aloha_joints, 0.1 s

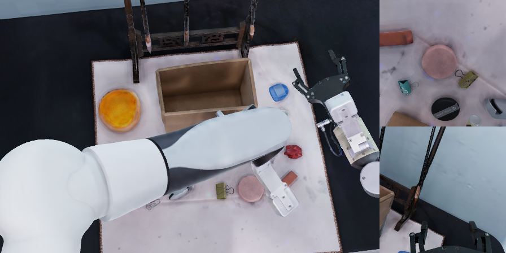R joints 13 34 -25 -81 14 -8 -2, 604 -225 147, 95 31 -3, 30 -88 38, 69. L joints -90 -5 119 -64 -3 21 -68, 467 -21 61, 22 16 -96, -61 79 -1, 69. Camera 170 48 999, 35 -1 -94, -4 -100 0
[-1.577, -0.092, 2.070, -1.123, -0.044, 0.359, -1.194, 1.00, 0.225, 0.601, -0.429, -1.413, 0.239, -0.142, -0.038, 1.00]

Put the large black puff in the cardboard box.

[-1.539, -0.105, 2.088, -1.094, -0.031, 0.347, -1.167, 1.00, 0.225, 0.601, -0.429, -1.413, 0.239, -0.142, -0.038, 1.00]
